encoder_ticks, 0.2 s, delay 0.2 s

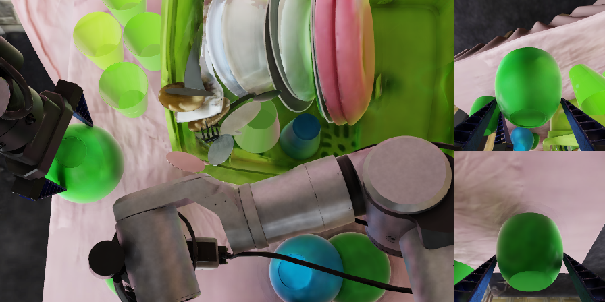R joints -85 -13 82 -99 -68 70 104, 207 146 69, -2 16 -99, -100 -4 2, 98. L joints -50 63 -38 -93 86 88 -16, 368 231 114, -8 -20 -98, 94 -34 0, 102. Camera 179 6 974, 22 0 -98, -1 -100 0
1083,1901,2981,926,1273,2844,3234,98,1483,2765,1610,989,3030,3047,1871,102

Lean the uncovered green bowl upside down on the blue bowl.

1065,1842,2995,805,1210,2918,3226,57,1483,2765,1610,989,3030,3047,1871,62
